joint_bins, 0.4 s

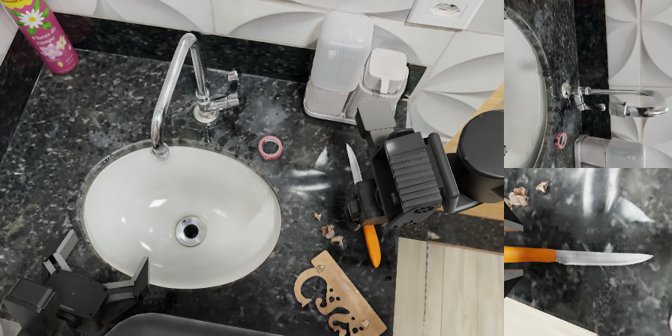R joints -75 -46 93 -102 -150 50 -70, 369 -147 35, 0 0 -100, 34 -94 0, 39. L joints 70 11 5 -148 7 4 -2, 253 221 101, 94 -15 -29, -16 -99 0, 107. Camera 145 3 753, 36 7 -93, 18 -98 0

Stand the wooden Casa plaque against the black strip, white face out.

132 112 130 86 137 133 124 139 128 128 128 128 128 128 128 255
